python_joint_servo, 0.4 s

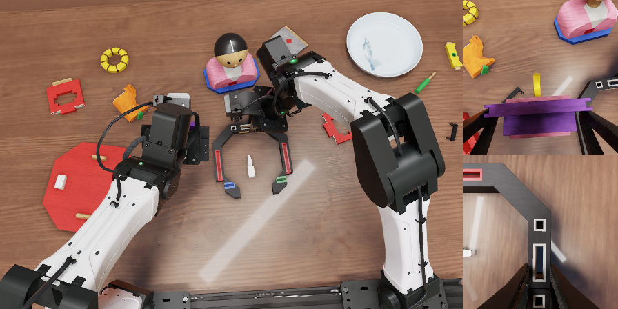R joints 24 129 93 -47 -24 -68, 387 -4 18, -2 41 -91, 100 5 0, 20. L joints -21 79 41 -13 -11 -11, 342 153 104, 64 -6 -76, -10 -99 -1, 80. Camera 30 52 850, 33 0 -94, -6 -100 -2
right.servo_j([0.425, 2.247, 1.624, -0.824, -0.422, -1.183])
right.gripper.move(0.020)
left.servo_j([-0.368, 1.385, 0.720, -0.224, -0.199, -0.197])
left.gripper.move(0.080)

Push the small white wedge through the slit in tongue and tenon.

right.servo_j([0.424, 2.249, 1.627, -0.823, -0.421, -1.183])
right.gripper.move(0.044)
left.gripper.move(0.040)
